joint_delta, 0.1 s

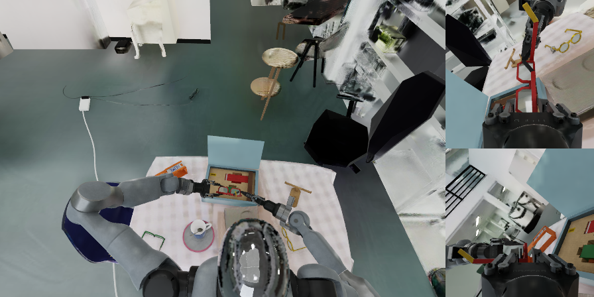R joints -66 44 6 109 91 -26 -18, 455 -43 217, 51 86 -5, 45 -31 -84, 23. L joints 132 36 -61 -102 -46 -25 16, 474 64 197, 21 -83 -51, -86 9 -50, 39. Camera -114 61 1258, 63 0 -78, 2 -100 1

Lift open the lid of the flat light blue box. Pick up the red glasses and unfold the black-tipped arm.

R548519463477499501512502 L500500500500500500500461
